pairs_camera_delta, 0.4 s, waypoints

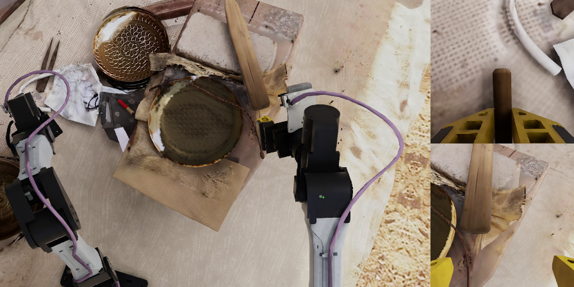R 139 -51 1141, -19 -52 83, 97 -23 8, 79. L -446 -34 1512, -28 -12 95, 80 -58 16, 13. Camera 1468, 0 -29 -96

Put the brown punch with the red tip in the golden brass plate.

R: rotation rx=+0.0 ry=+0.1 rz=+0.1 grip=+1 | L: position x=+43 y=-50 z=-174 rotation rx=+6.2 ry=-0.8 rz=+10.9 grip=-13
